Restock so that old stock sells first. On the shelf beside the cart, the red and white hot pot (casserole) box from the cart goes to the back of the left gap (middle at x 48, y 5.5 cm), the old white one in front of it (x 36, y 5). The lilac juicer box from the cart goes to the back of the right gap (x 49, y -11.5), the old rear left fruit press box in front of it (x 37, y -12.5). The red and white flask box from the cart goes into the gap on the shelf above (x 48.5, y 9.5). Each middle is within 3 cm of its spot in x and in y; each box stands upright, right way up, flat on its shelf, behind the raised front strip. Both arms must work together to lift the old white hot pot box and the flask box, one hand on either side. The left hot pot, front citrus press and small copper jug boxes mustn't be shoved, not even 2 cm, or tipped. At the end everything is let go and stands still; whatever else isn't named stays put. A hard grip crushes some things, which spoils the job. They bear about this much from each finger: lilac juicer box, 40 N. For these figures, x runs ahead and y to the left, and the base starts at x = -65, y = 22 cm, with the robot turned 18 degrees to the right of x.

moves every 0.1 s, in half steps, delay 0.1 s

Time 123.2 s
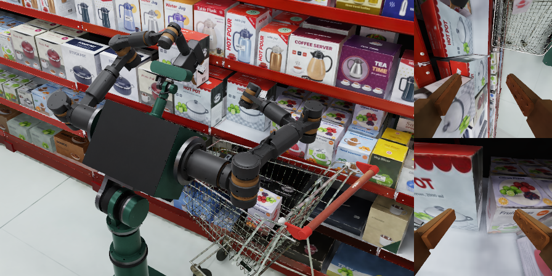C534 R562762705543544578588497453067e584721590 L485721689530590533450544425051e405690701 E500530

R567484463499500506500e542464441
R528492484e517488475
R505498497
hold
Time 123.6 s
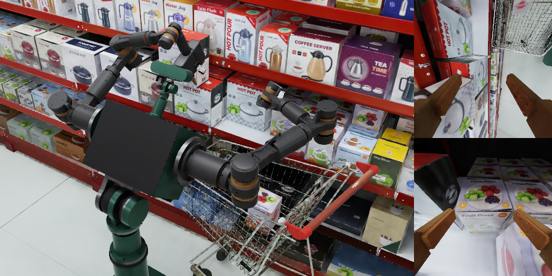C534 R579758697542547578588499453067e594712577 L486721689530590533450544426051e406690701 E500530

hold
hold
R507502510500498500488
R513504520500498500488
R516506523500500500494
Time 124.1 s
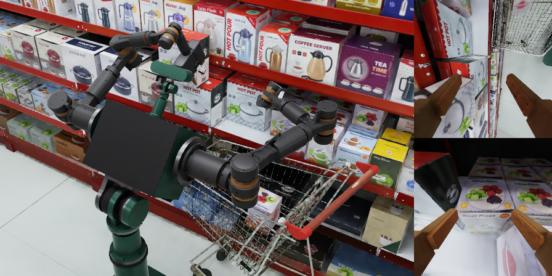C534 R579758698541547578589499454059e594713577 L486721689530590533450544426051e406690701 E500530

R514504524
R514504524
R516504523
R516504523
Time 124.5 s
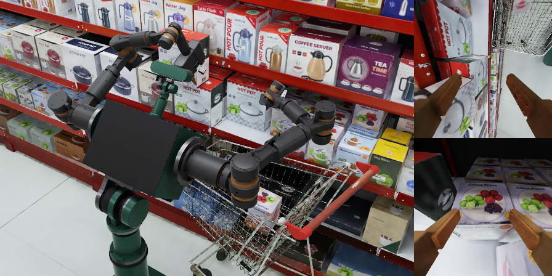C534 R582759702541547578589499454056e593714579 L486721689530590533450544426051e406690701 E500530

R513504523
R513504523
R514504524
R514504524498498501500
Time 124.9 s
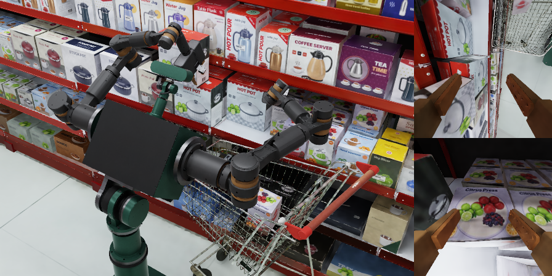C534 R586760708541547578589499454056e591716581 L486721689530590533450544426051e406690701 E500530

R516504523
R516504523
R513504523
R513504523
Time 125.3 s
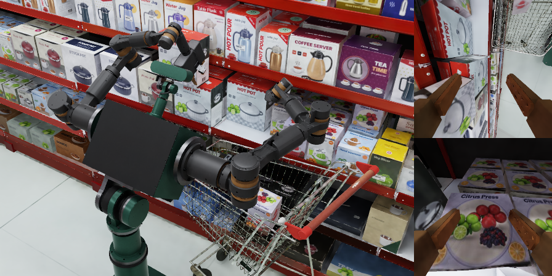C534 R589760713540548578589499455056e589717584 L486721689530590533450544426051e406690701 E500530

R513504520
R513504520
R516504523
R516504523
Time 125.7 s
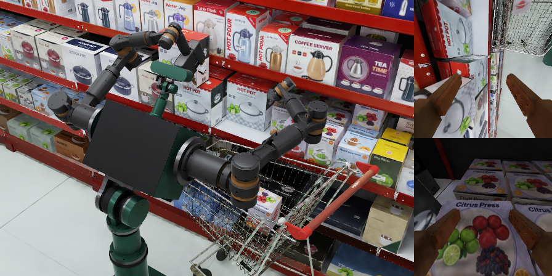C534 R592761717540548578589499455056e587718586 L486721689530590533450544426051e406690701 E500530

R516504523
R514502524
R513504523
R513504523
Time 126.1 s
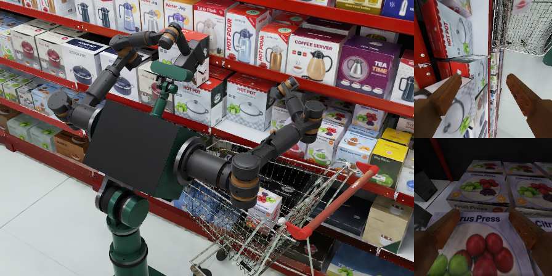C534 R595761722540548578589499455056e584720589 L486721689530590533450544426051e406690701 E500530

R516504523
R513504520
R510506515
R503516508
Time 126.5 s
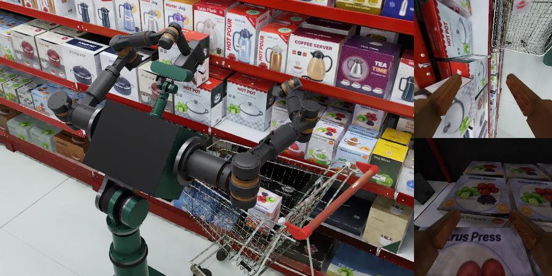C534 R598762727540548578589499455056e581721593 L486721689530590533450544426051e406690701 E500530

R498526501
R499522498
R492510491500504500500
R483506482501508502500
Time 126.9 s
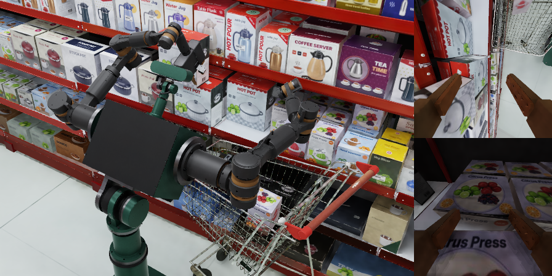C534 R598764728540547579589499455055e580723594 L486721689530590533450544426051e406690701 E500530

R479504480500508500500
R479504480500508500500
R479504480500510500500
R479504480500510500500
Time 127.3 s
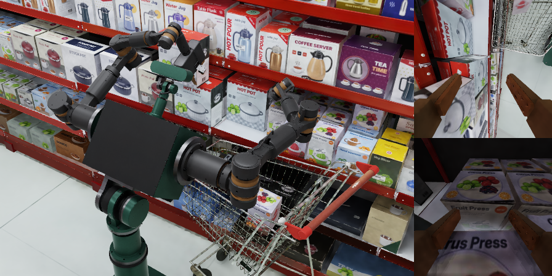C534 R595764724546546576586500449055e581721593 L486721689530590533450544426051e406690701 E500530

R479504480500508500500
R479506480498508501500
R478508481499506503500
R479504480
